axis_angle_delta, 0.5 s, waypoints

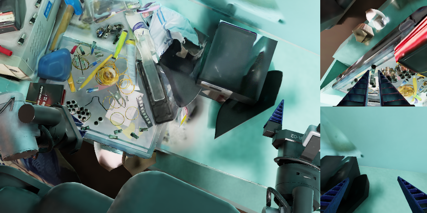R 436 -218 193, 95 15 -26, 15 -99 -1, 103. L 194 256 80, 19 -17 -97, 61 79 -1, 20. Camera 129 7 1084, 19 9 -98, 41 -91 0

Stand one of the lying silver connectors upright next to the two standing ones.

left position: -0.1 0.0 -0.9; rotation: 0.83 0.03 0.55 0.1; gripper: 1.7
